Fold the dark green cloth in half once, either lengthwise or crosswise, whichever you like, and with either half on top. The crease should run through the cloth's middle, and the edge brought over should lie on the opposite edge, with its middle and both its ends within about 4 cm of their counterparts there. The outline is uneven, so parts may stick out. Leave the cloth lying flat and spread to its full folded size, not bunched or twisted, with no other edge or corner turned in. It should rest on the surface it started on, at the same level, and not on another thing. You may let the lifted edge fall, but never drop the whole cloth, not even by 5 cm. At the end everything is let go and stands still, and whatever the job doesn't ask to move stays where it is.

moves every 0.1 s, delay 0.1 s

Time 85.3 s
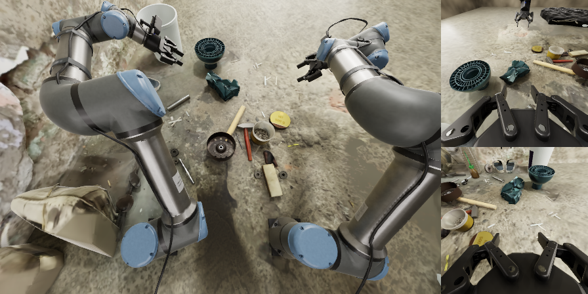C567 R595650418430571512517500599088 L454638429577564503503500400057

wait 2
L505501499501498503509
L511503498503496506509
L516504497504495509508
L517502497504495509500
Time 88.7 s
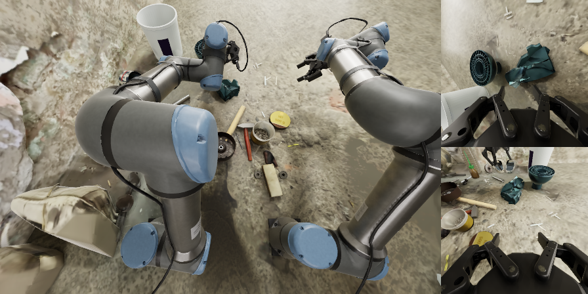C567 R595650418430571512517500599088 L493649424495586551528550418067

L513505502503497506500
L512506503502497505500
L514508503502497505500
L512508504502497505500
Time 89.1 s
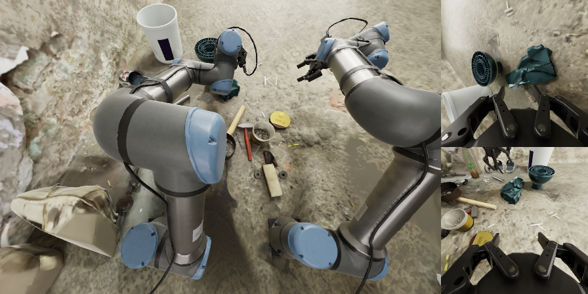C567 R595650418430571512517500599088 L497651425486584553527555421067

L511507503502497505500
L510506503502498504500
L509505502502498503500
L507504502501499503500
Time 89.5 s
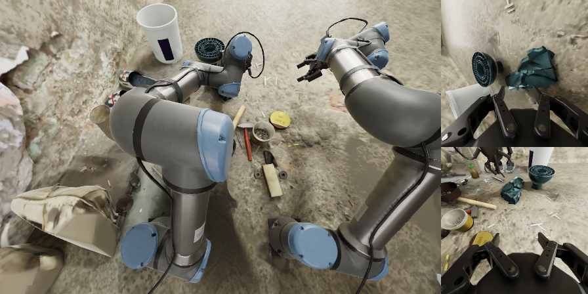C567 R595650418430571512517500599088 L501654426480581554527558423067

L506503502501498503500
L506504502501498503500
L507505502502498503500
L506504502502499503500
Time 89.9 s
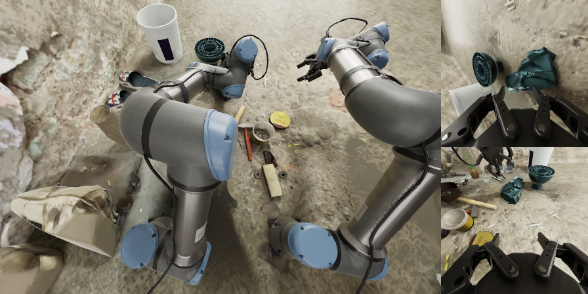C567 R595650418430571512517500599088 L503655426475580555526560424067

L506503502
L505503502501499502500
L505503502
L504503501501499502500
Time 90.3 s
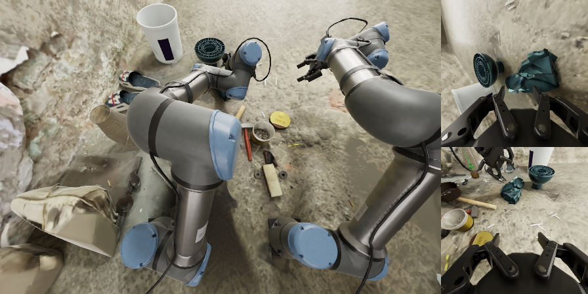C567 R595650418430571512517500599088 L505656427472578556525562426067

L504502501501499502500
L504502501
L504502501
L503503500500499501500
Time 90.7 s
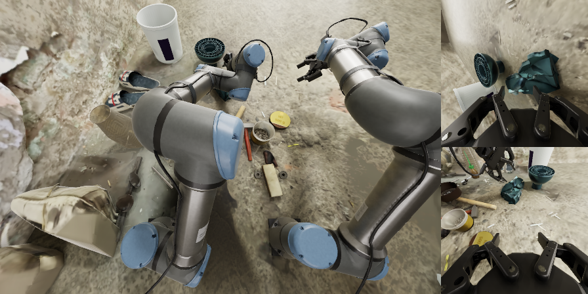C567 R595650418430571512517500599088 L506657427470577557525563427067

L503502501
L503502501501499502500
L503502501
L504502501
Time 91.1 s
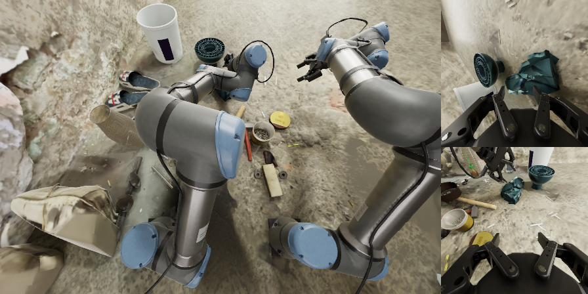C567 R595650418430571512517500599088 L506657428469576556525564427067

L503501501500499501500
L504502501
L503502500500499502500
L503502501
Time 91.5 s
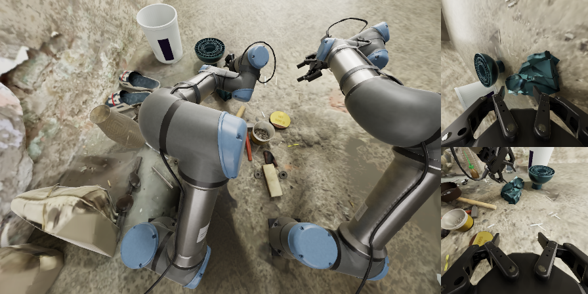C567 R595650418430571512517500599088 L507658428467576556525565428067

L502501500
L502501500
L502501500
hold
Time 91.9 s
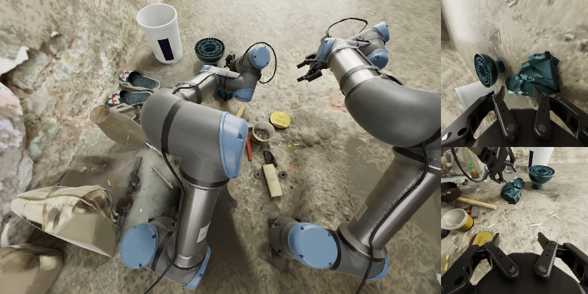C567 R595650418430571512517500599088 L508658428466575556524565428067

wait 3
L499504504
L498508508
L498511512
L498508510
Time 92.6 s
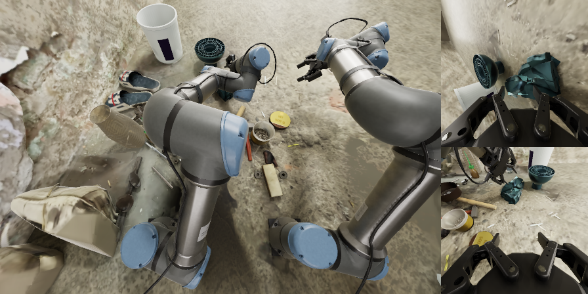C567 R595650418430571512517500599088 L508660430466575556524565428067

L498508510
L497509510
L496511512
L497508509
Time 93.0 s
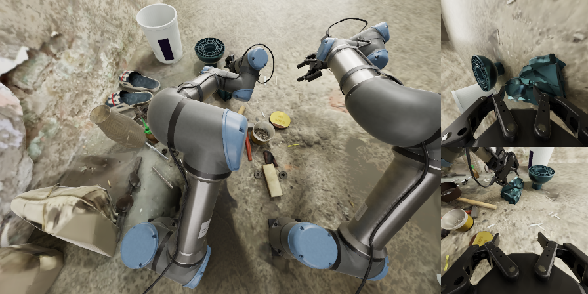C567 R595650418430571512517500599088 L507663433466575556524565428067

L498508509
L498509510
L497511513
L497508510
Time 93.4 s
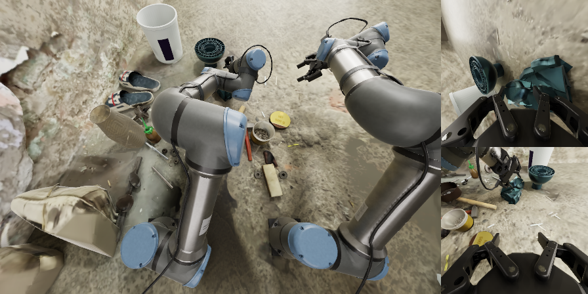C567 R595650418430571512517500599088 L507667437466575556524565428067

L497508509
L497509509
L496510511
L495510510
